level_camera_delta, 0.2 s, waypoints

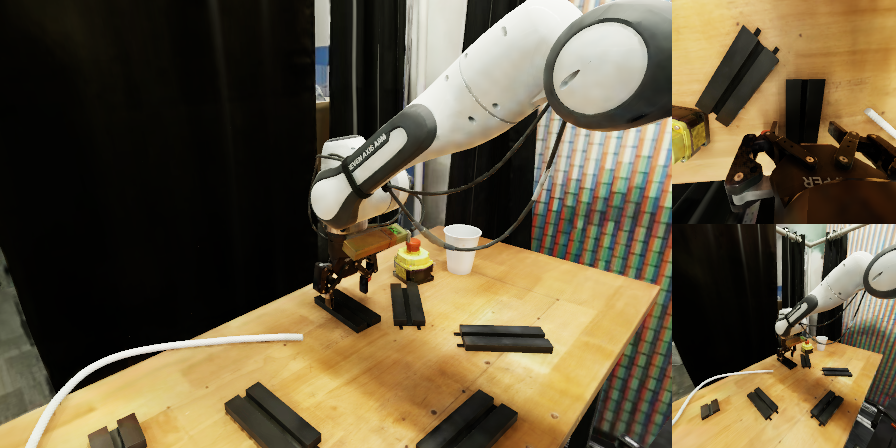R 8 453 747, -1 100 0, -80 -1 -60, 85. Camera 482, -1 35 94, 100 4 0

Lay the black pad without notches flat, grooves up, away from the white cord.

R498499501500500499500
